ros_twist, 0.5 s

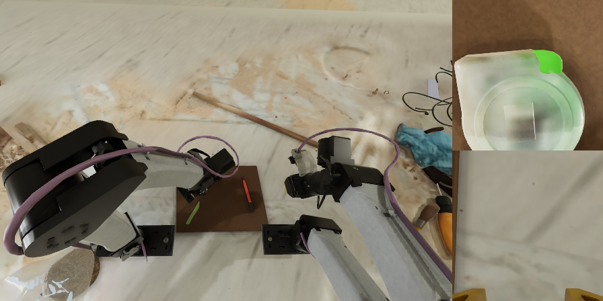R 153 -245 155, 23 6 -97, 22 -97 0, 33. L 185 67 72, 22 12 -97, 67 -74 6, 94. Camera 6 -4 708, 44 -3 -90, -1 -100 3

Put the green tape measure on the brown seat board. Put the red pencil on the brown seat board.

right_twist: {linear: {x: 0.000, y: 0.001, z: 0.000}, angular: {x: 0.00, y: 0.00, z: 0.00}}
right_gripper: {position: 0.034}
left_twist: {linear: {x: 0.010, y: 0.068, z: 0.063}, angular: {x: 0.00, y: 0.00, z: 0.00}}
left_gripper: {position: 0.094}
